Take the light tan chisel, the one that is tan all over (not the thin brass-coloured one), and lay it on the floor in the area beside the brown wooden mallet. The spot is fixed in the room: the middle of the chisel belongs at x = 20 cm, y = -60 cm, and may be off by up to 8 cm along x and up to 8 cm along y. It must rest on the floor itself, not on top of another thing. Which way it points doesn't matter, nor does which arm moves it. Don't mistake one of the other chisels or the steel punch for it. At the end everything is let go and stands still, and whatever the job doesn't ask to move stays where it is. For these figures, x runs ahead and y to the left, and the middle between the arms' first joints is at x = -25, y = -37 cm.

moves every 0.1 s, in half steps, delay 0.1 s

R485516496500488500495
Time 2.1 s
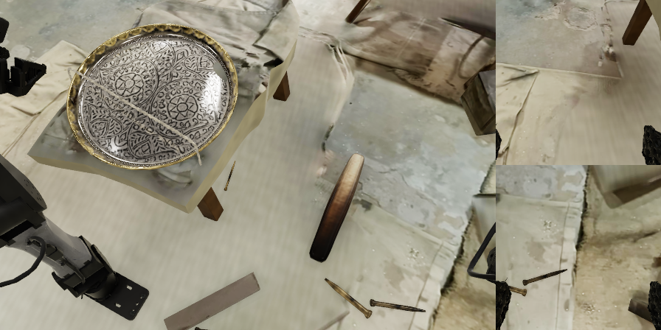C561 R603642282521589541590499456094 L390641386534557575590502457094

R470532492500478500495
R452550487502464499491
R441546487507454497494
R438542493511446495492
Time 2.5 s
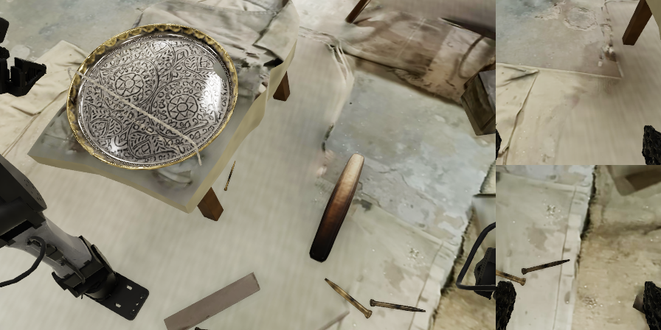C561 R599650279515591538593500463086 L390641386534557575590502457094

R436542498512442497494
R436548505512440497491
R435552503512440497494
R436552505512440497492
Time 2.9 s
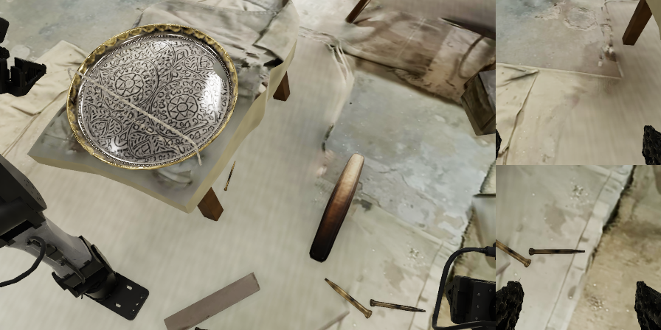C561 R590661276504591541599501487076 L390641386534557575590502457094

R436550505512440497494
R437552507513440499491
R437556507513440499494
R438556508513442499492
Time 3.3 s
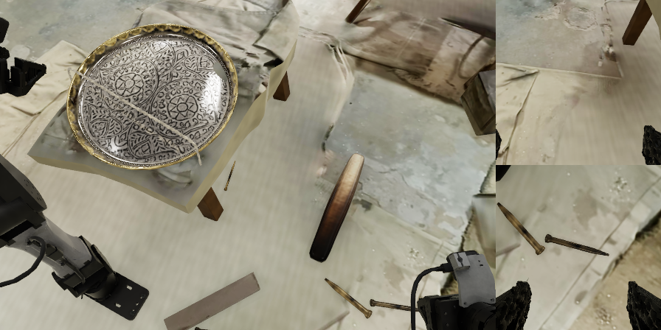C561 R579674275491591541598503517064 L390641386534557575590502457094

R437556511513442499494
R440556514513442501491
R443558515513442501494
R447560518512444501494
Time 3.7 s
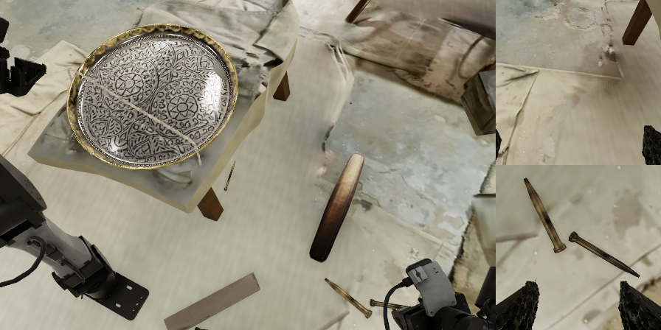C561 R572684275481591538592503540055 L390641386534557575590502457094

R450556520510448502500
R461542520510458502500
R470534520511464504500
R473528519511470504500
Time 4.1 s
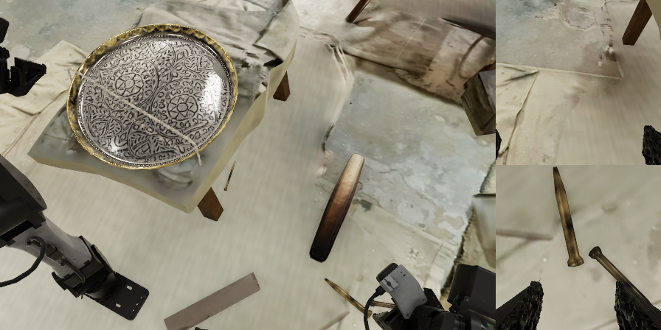C561 R565694276473590533580502560051 L390641386534557575590502457094

R472528515507472506500
R472524511504474505500
R475518509504478505500
R476516506504482505500
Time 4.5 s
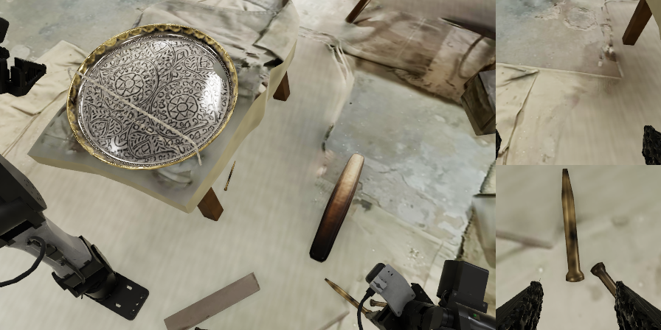C561 R563698278469590531573501569051 L390641386534557575590502457094

R477514504503486507500
R477514504503488507500
R477516504501488508500
R478512501501490506500
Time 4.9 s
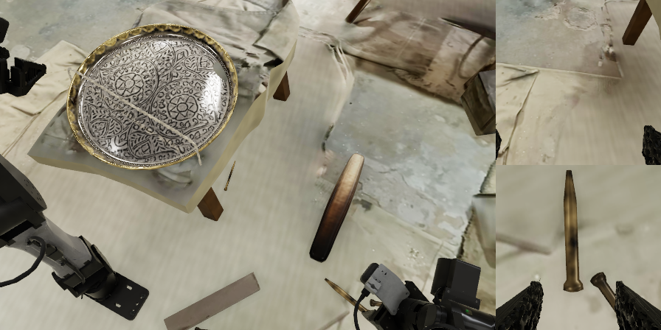C561 R562701279468590531569500572051 L390641386534557575590502457094

R480508500501492506500
R484502498501494506500
R485500496501494506500
R485500496499494507500
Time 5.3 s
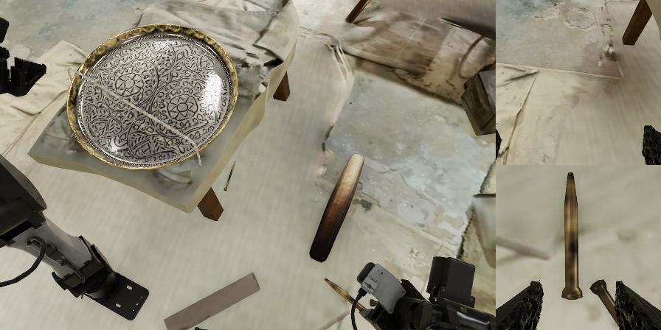C561 R562702280468590531568499574051 L390641386534557575590502457094

R484500494499496507500
R484500494499496507500
R484500494499496507500
R484500494499496507500
R486500493499496507500
R486500493499496507500
R490500493498496505500
R493500494
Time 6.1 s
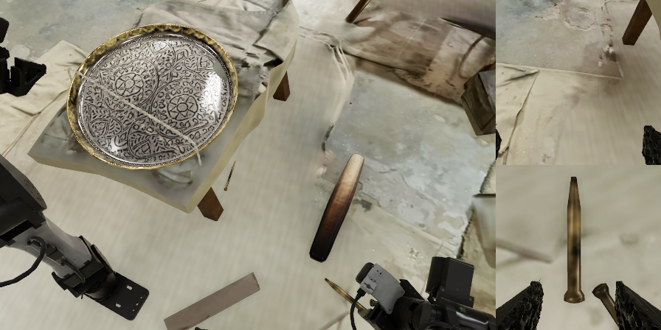C561 R561702280466589531567500574051 L390641386534557575590502457094

R493502494
R493502494
R493500494
R493500494
R493500494
R493500494
R493500494
R496500495
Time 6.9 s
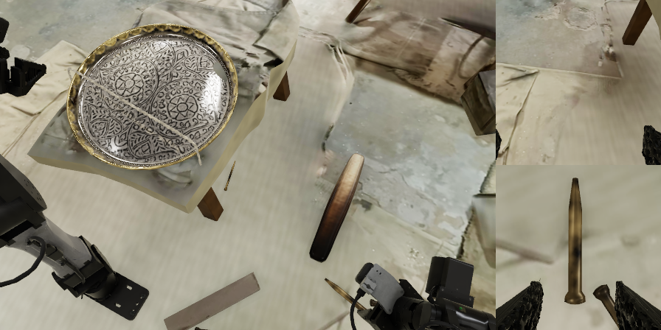C561 R560702280466589531567500575051 L390641386534557575590502457094

R496500495
R498500496
R498500496
R498500496
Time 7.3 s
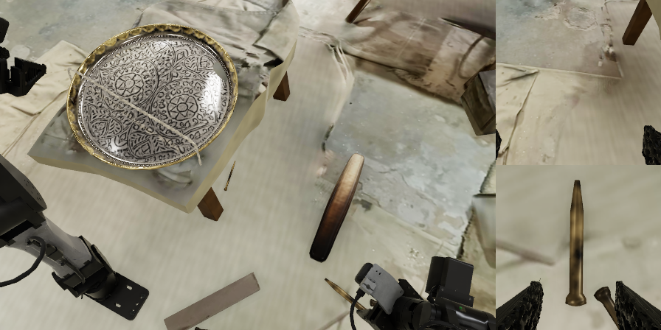C561 R560702280465588531566500575051 L390641386534557575590502457094

R498500496
R496504500
R492506506
R492506506
R493508510
R496506515
R497508517
